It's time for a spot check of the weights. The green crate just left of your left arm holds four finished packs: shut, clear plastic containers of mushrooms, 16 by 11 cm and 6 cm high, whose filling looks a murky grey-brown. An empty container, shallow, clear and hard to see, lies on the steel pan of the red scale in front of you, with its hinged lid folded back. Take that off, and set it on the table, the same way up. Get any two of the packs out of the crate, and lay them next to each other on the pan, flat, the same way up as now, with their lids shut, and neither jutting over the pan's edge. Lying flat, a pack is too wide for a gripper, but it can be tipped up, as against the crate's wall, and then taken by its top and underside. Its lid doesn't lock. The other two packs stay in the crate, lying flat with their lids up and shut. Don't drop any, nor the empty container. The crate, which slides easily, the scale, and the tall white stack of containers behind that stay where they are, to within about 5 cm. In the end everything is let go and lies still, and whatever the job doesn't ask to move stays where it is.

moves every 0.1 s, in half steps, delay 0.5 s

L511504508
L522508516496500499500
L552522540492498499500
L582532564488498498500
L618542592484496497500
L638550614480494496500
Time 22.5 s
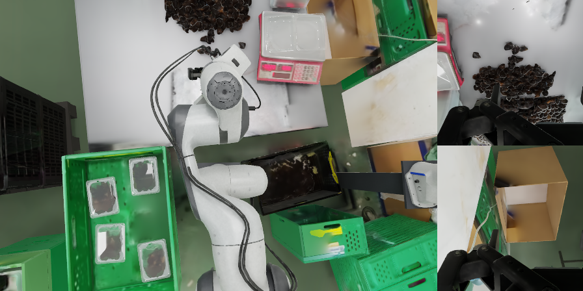C581 R767693333499588547400499499088e785649184 L515691333499588548400500498088e530647183

L650554628476494496500
L654558635474494495500
L656558640474494495500
L658560640475492493500
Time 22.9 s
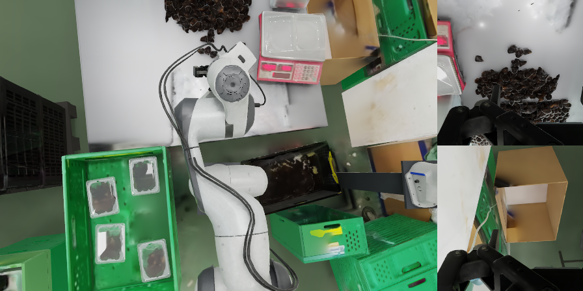C581 R767693333499588547400499499088e785649184 L521694336498589545400499499088e530643188

L658560640477492494500
L658560640477492494500
L656558640477492494500
L652558637476492498500
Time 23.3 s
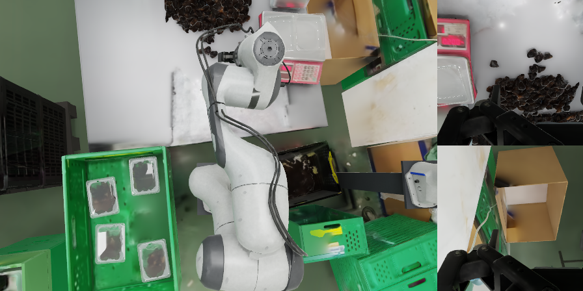C581 R767693333499588547400499499088e785649184 L541703350497593536400498497088e531629209

L651558635474492497500
L651558635474492499500
L649556632474492499500
L645556632476492500500
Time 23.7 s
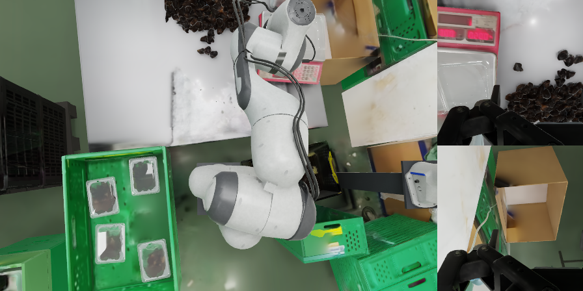C581 R767693333499588547400499499088e785649184 L563712367499597525400500495088e535622239

L627548618480492500500
L611542607482492501500
L580528584487494502500
L557514565492494501500
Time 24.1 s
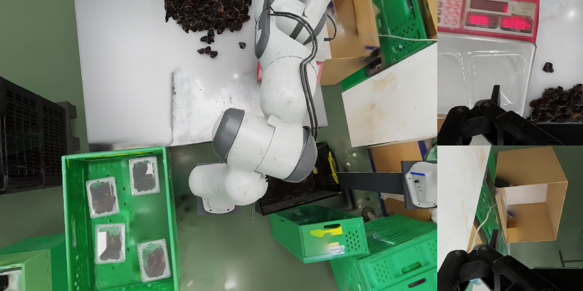C581 R767693333499588547400499499088e785649184 L584721384500599513400501493088e538626268

L531502544496494501500
L515492527
L505486517
L502486511
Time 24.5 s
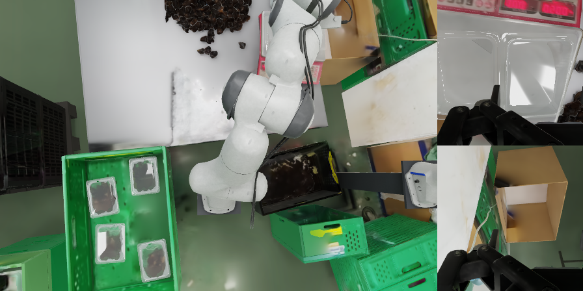C581 R767693333499588547400499499088e785649184 L603730398501600503400501492088e544639292

L501488506
L501490504
L502494502
hold
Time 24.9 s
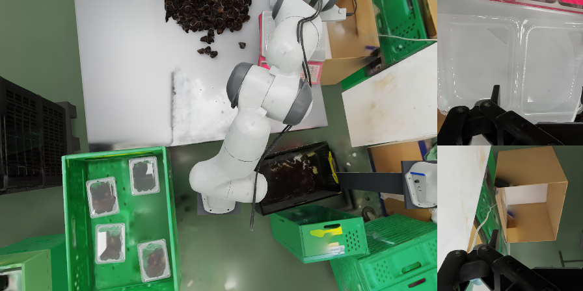C581 R767693333499588547400499499088e785649184 L608732404502600500400502490088e548648301

hold
L496502501
L496500501
hold
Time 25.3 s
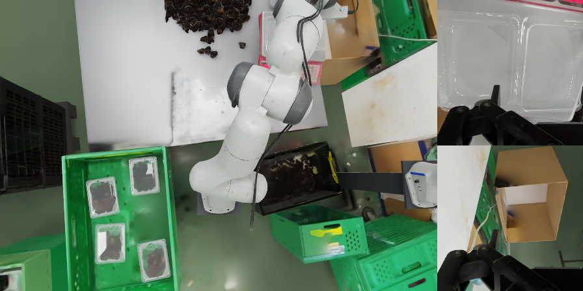C581 R767693333499588547400499499088e785649184 L608731404501600500401501489088e548648301

hold
hold
hold
L504512499500502500500
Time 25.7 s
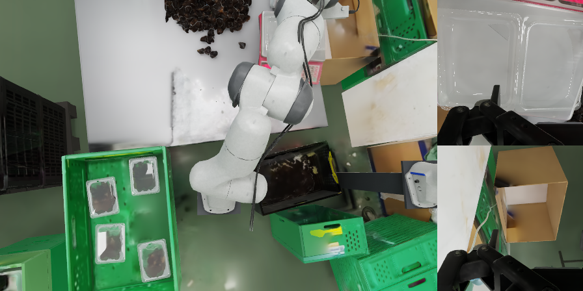C581 R767693333499588547400499499088e785649184 L608731405500600500401500489088e549649301

L508522501500504500500
L518552503500508500490
L525576509500510500490
L530592514502512498485
L533600520502512498494
L525588519505510497493
L517574519505510497500
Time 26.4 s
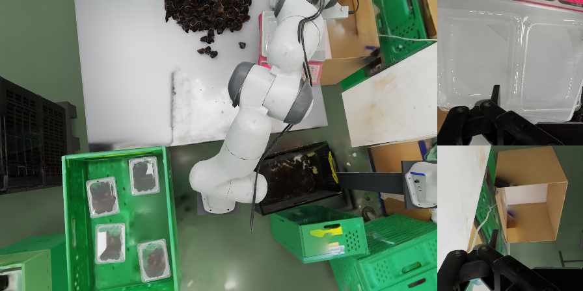C581 R767693333499588547400499499088e785649184 L608732404500600499401500489087e549650302

L511560518505508497500
L505552515505506497500
L504544513505506497500
L504538511505506497500
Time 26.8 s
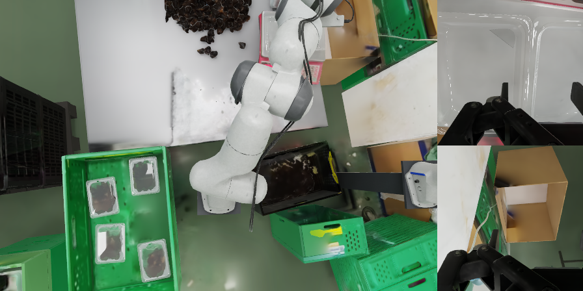C581 R767693333499588547400499499088e785649184 L612745404498600498400498492071e552654305

L503524509505506497500
L503514509505506497500
L501506508505506497460
L501502506505506497460
